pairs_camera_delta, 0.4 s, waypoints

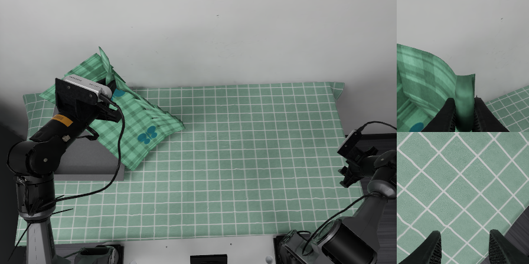R 467 111 901, 1 13 99, 67 -74 10, 36. L -198 -104 628, 37 -67 64, 92 35 -17, 11. Camera 1046, 0 -38 -93

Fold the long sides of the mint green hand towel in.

R: position x=+0 y=+0 z=+0 rotation rx=+0.0 ry=+0.1 rz=+0.1 grip=-1 | L: position x=-36 y=-9 z=-98 rotation rx=+11.7 ry=+2.2 rz=-3.7 grip=-11
